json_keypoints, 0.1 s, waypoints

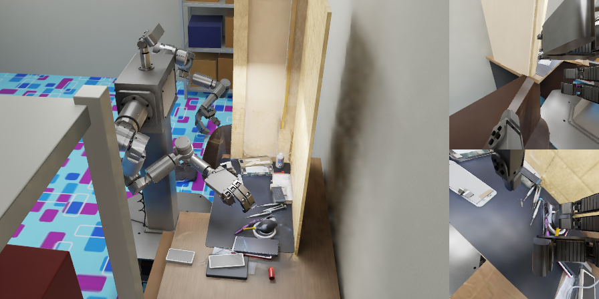R 414 -243 110, 42 34 -84, -33 92 21, 90, tips -59 -43 148, -87 -146 147, -63 -166 144, -6 -90 64. L 234 357 85, 66 -25 -71, -19 -97 17, 104, tips -60 58 143, -83 173 130, -63 202 126, -11 105 33. Camera 494 -1623 1291, -8 82 -56, 99 10 0
{"right": {"points": [364.5, -283.7, 211.0, 432.6, -293.2, 98.3, 396.2, -191.9, 121.5], "thumb": [-59.4, -43.3, 148.5], "index": [-86.9, -146.1, 146.7], "middle": [-62.9, -165.8, 144.0], "ring": [-5.7, -90.1, 63.9]}, "left": {"points": [154.2, 387.5, 169.9, 221.7, 297.1, 95.5, 245.5, 417.3, 74.8], "thumb": [-60.4, 57.8, 143.4], "index": [-83.2, 172.8, 130.0], "middle": [-63.1, 201.8, 126.3], "ring": [-10.9, 104.7, 32.6]}}

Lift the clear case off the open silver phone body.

{"right": {"points": [365.0, -278.7, 210.2, 432.3, -288.2, 96.7, 393.9, -186.3, 120.0]}, "left": {"points": [152.2, 385.9, 170.1, 219.0, 293.8, 96.0, 242.8, 416.6, 73.8], "thumb": [-60.3, 57.6, 143.5], "index": [-83.1, 172.6, 130.0], "middle": [-63.1, 201.7, 126.4], "ring": [-11.0, 104.7, 32.3]}}
